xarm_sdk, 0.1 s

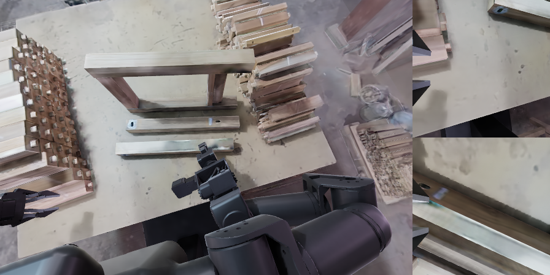R 266 -237 82, 61 -2 -79, 77 25 59, 31. L 223 264 137, -6 -41 -91, -99 17 -1, 31. Camera 149 -201 725, 24 -8 -97, -27 -96 1
right.set_servo_cartesian([265.7, -237.1, 82.4, 143.4, 9.7, 100.7])
right.set_gripper_position(248)
left.set_servo_cartesian([223.5, 264.2, 137.2, -179.1, -24.7, -100.1])
left.set_gripper_position(244)

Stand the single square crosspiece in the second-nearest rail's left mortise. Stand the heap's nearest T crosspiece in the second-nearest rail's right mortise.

right.set_servo_cartesian([263.8, -253.0, 83.2, 146.8, 12.0, 100.8])
right.set_gripper_position(237)
left.set_servo_cartesian([221.5, 280.5, 133.8, -179.1, -25.3, -98.7])
left.set_gripper_position(236)
